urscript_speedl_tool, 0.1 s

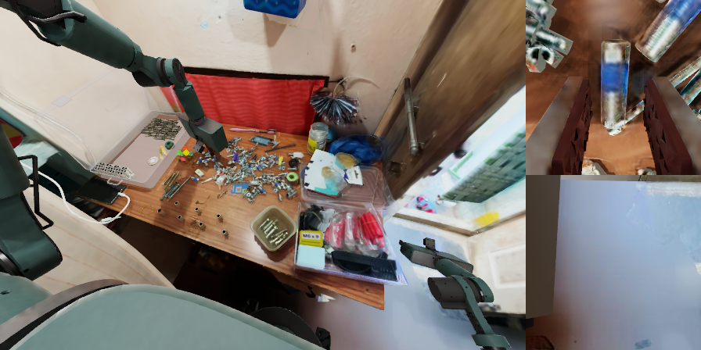R 516 775 183, 21 81 55, 94 -2 -33, 86. L -214 445 431, 1 100 1, -80 0 60, 19. Base. Head 20 55. Camera 467, -8 80 59, 100 10 0

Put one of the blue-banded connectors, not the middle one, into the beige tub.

speedl(in_tool([0.000, 0.000, 0.000, 0.00, 0.00, 0.00]), a=5) # right
rq_move(0) # right
speedl(in_tool([-0.001, 0.000, 0.011, -0.02, -0.01, -0.01]), a=5) # left
rq_move(202) # left
set_base([0.000, 0.000, 0.00])
set_head([0.00, 0.00])
